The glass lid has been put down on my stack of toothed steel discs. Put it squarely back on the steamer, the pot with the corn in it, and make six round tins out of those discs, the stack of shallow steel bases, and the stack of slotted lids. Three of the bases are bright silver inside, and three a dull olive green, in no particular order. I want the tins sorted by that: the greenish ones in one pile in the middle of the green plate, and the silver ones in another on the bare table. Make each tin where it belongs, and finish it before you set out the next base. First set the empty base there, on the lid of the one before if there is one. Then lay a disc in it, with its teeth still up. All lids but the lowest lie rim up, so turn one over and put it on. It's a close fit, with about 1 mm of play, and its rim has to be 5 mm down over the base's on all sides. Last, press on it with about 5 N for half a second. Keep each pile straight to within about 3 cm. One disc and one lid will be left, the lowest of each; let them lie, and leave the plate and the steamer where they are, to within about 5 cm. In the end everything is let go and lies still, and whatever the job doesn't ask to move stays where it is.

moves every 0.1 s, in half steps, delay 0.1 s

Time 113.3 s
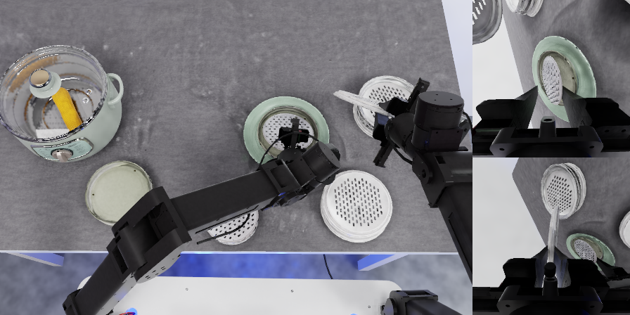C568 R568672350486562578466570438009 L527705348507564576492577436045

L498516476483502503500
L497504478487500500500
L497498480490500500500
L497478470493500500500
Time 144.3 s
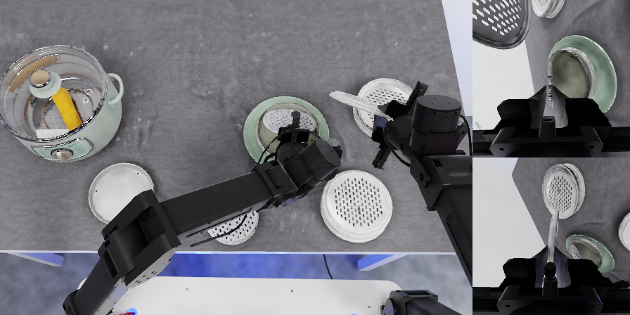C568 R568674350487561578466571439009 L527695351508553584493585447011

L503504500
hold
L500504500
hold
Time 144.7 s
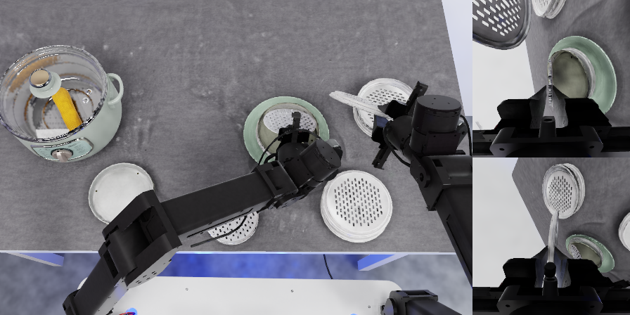C568 R568674350487561578466571439009 L527695351508553585493585448011

hold
hold
hold
L500512500494502501536
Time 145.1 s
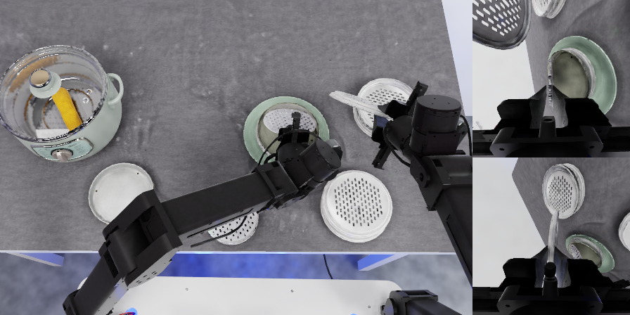C568 R568674350487561578466571439009 L527695351508553585493585448011

L502522501492502501536
L501526498486502502528
L500522497483500503508
L499518494482500501500
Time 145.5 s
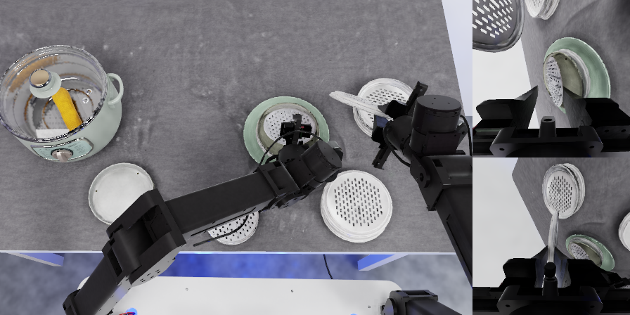C568 R568674350487561578466571439009 L528698350508556582492583444045

L499520492480500503500
L497524488479500502500
L496526482479502502500
L495516474482502501500
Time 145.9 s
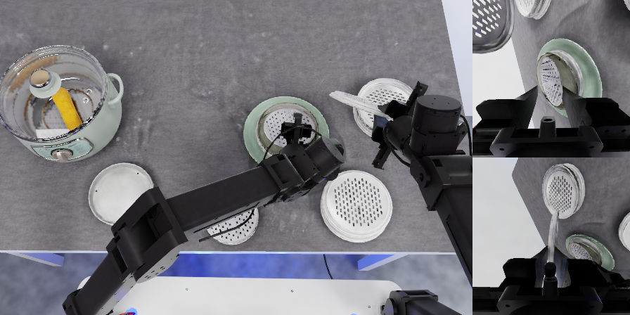C568 R568674350487561578466571439009 L528701349507565576491576436045

L495504469484500501500
L496492472489500502500
L499484477491500498500
L499470472494502498500
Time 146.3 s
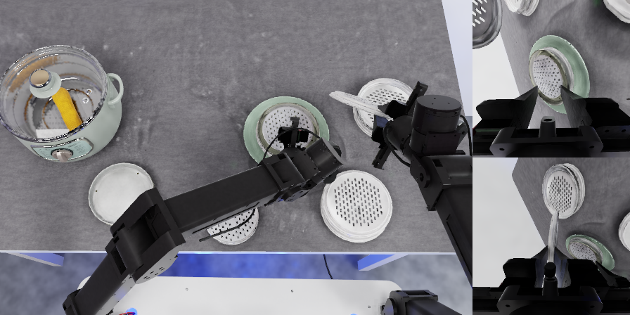C568 R568674350487561578466571439009 L526702345505570571491571430045

L496460465
L497456473
L498460486
L497476498
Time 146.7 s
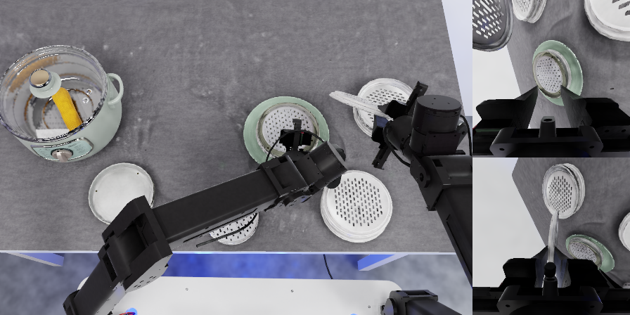C568 R568674350487561578466571439009 L527696341507571570491570429045

L497488498
L497498498
L496498499
L496498499
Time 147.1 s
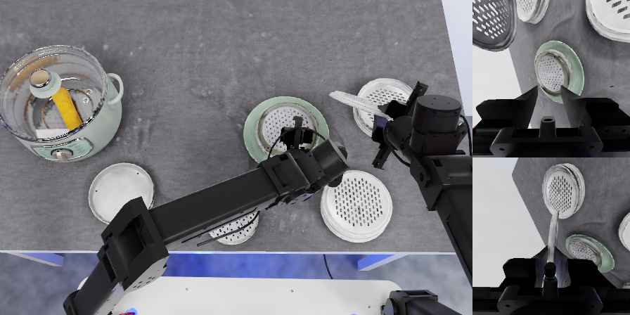C568 R568674350487561578466571439009 L527694341507571570491570429045

L496498499
hold
hold
hold
hold
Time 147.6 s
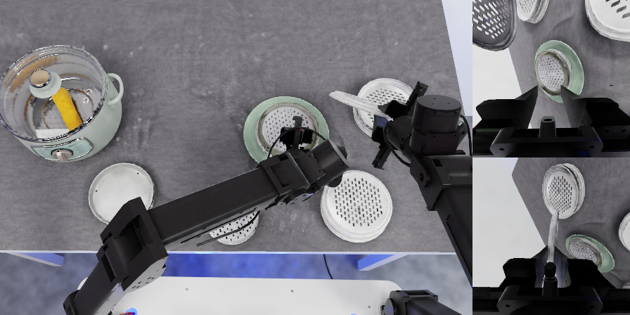C568 R568674350487561578466571439009 L526693340507572570491570429045

hold
L500486500500500500479
L500472500500500500479
L456482485493476482488
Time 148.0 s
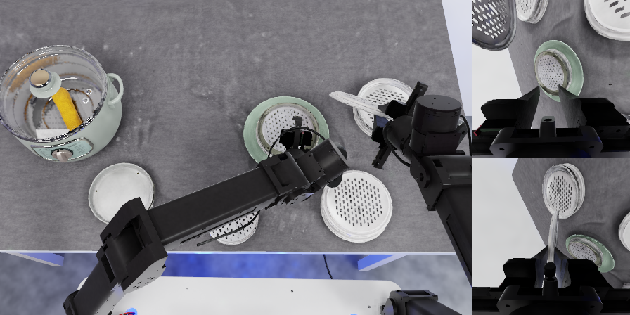C568 R568674350487561578466571439009 L526692340507572569491569429031

L409500468486452465500
R467498498507500488492 L375516454481432451500
R435494494511498476492 L363518456483422443500
R402502492521500465492 L362518455484416441500
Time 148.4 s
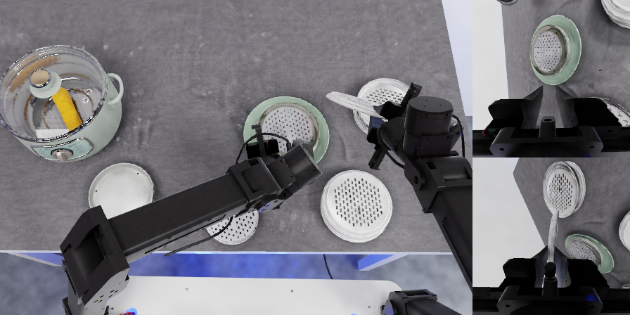C568 R564674349488560579470574439009 L508693333501577564526561425025

R393512490529506461492 L365516454487414440500
R386526490533508465492 L363516453488412442500
R390528494538510469492 L361518452487410443500
R405538494537512477492 L364518452489410444500
